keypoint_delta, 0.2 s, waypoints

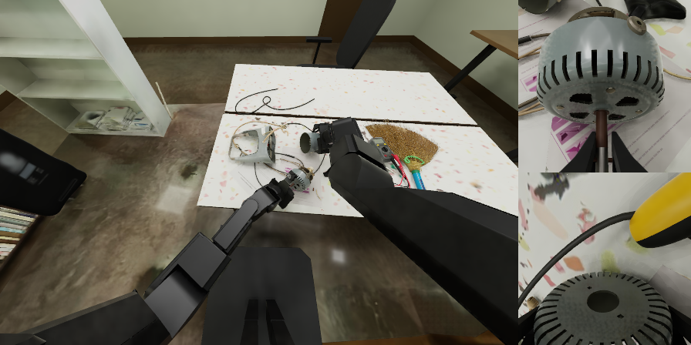R 281 570 511, -22 87 44, 14 47 -87, 90. L 129 569 262, 63 58 52, 64 0 -77, 11. Base. Camera 620, 1 86 51, 100 -1 0

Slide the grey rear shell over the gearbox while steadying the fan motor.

R501500500502507491499496509 L499500501494499508508499492 B500500500
